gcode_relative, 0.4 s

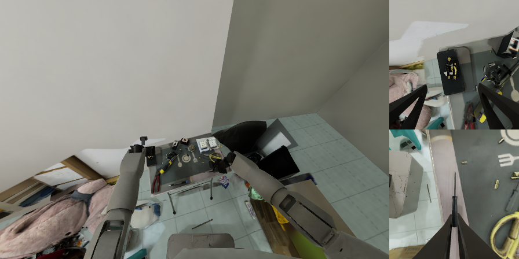R 540 -97 36, -5 48 -87, 99 11 1, 9. L 644 391 131, 48 5 -88, 9 -100 0, 89. Base. Camera 160 59 970, 64 -1 -77, -1 -100 1

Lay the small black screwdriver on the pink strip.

T1 G91 G1 X-6.9 Y-10.3 Z-16.5 A-0.6 B0.6 C0.3 S0.0
T2 G91 G1 X0.0 Y0.0 Z0.0 A0.0 B0.0 C0.0 S90.0
